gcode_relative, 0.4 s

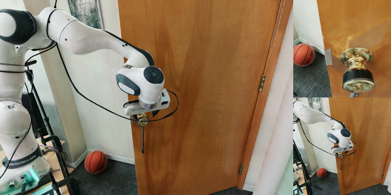R 512 -220 33, 24 54 -81, 91 -41 0, 79. Camera 102 -777 431, 56 73 -39, 78 -63 -5

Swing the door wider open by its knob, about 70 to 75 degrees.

G91 G1 X13.4 Y28.7 Z-31.5 A4.0 B-1.8 C-0.1 S79.8
